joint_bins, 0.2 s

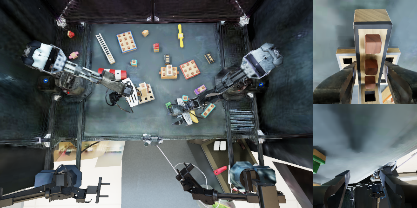R joints 30 6 47 19 -12 -5, -209 -96 46, -32 66 -68, -94 -33 13, 52. L joints -15 6 29 12 45 137, -72 92 60, 9 -21 -97, 94 33 2, 31. Camera -310 -5 1035, 19 -1 -98, -1 -100 1

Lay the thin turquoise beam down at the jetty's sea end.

134 120 129 135 149 119 211 125 129 124 132 135 104 76
